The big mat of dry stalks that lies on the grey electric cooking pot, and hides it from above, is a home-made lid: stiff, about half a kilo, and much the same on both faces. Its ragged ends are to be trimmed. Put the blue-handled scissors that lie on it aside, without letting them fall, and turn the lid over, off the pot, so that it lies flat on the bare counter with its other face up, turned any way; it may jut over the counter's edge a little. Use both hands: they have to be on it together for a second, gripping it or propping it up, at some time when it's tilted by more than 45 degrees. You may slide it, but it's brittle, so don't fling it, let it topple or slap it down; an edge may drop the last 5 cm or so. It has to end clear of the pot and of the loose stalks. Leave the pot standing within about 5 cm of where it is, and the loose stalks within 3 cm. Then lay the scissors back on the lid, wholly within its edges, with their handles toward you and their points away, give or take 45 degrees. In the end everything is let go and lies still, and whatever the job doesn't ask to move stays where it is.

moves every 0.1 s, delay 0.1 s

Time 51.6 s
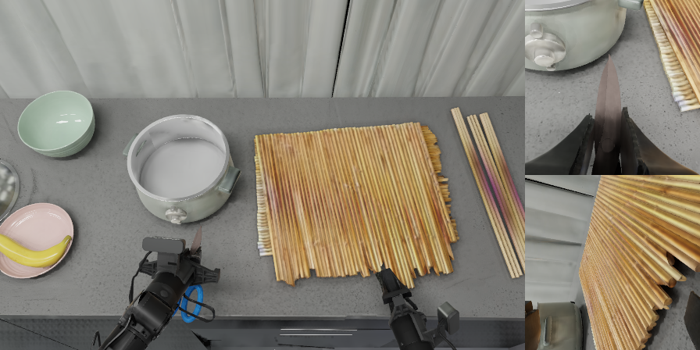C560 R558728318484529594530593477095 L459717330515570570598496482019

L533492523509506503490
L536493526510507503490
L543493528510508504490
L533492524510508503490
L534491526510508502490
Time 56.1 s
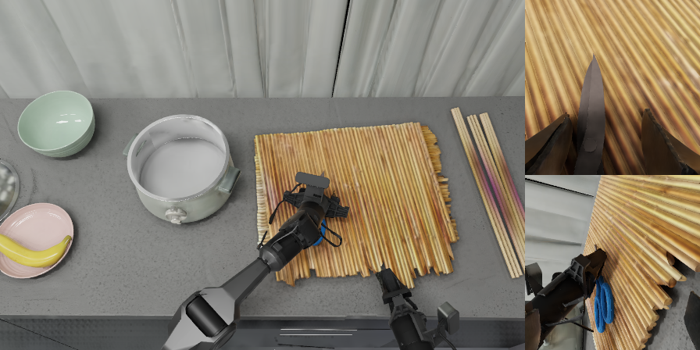C560 R558728318484529594530593477095 L528746378528565570594497466050

L494496507505501503500
L494496507505501503500
L494497507505501503500
L494496507505501503500
L494496507505501503500
L494497507505501503500
L494496507505501503500
L494496506504500502500
L494496506503500502500
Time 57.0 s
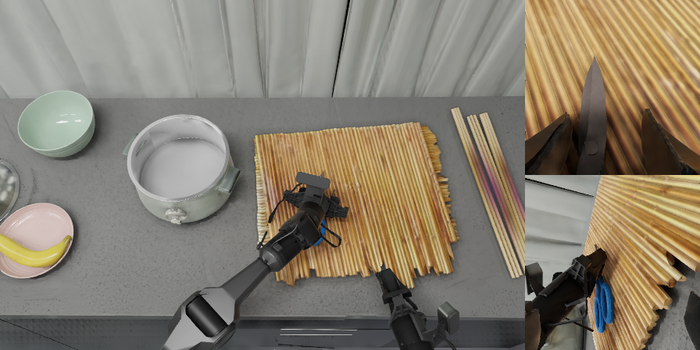C560 R558728318484529594530593477095 L528746379527565571594499465050

L495496505503500502500
L494489504503500502500
L493482502503500502500
L489466494
L483451487
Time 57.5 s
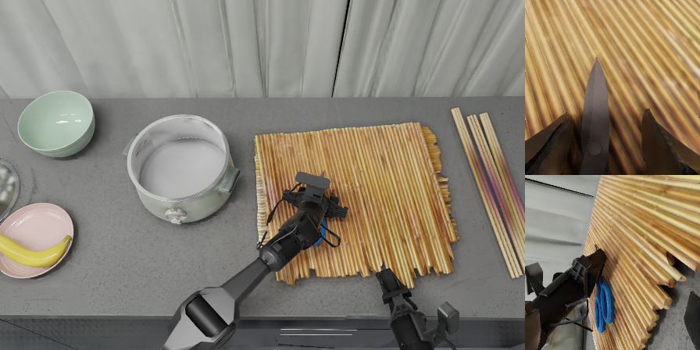C560 R558728318484529594530593477095 L527746379526565571594501465050

L477446481503500499500
L477443477505502497500
L477445475507503495500
L487453484508503495500
L486457485508503495500
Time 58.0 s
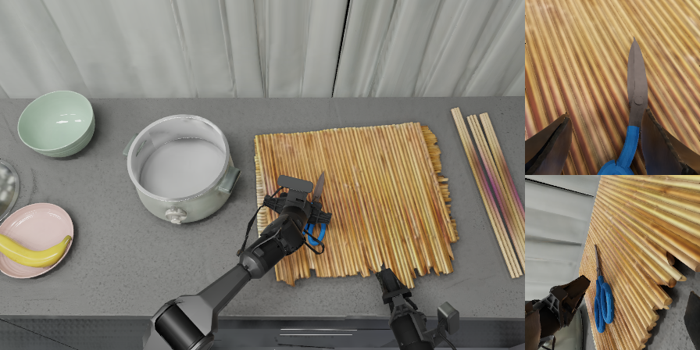C560 R558728318484529594530593477095 L515737370522569569595503468050

L483460482507503496500
L477460478507503496500
L486463485507503496500
L486464485507503496500
L483465482507503497500
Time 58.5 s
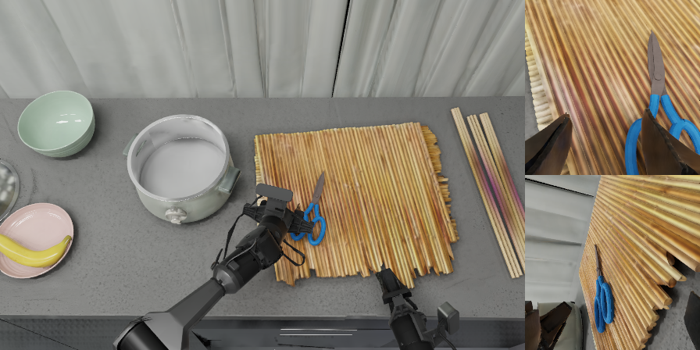C560 R558728318484529594530593477095 L505730362522568570595502468050

L477465478507503497500
L486468485507503497500
L486468486506503497500
L484468484506504497500
L479467480505504498500
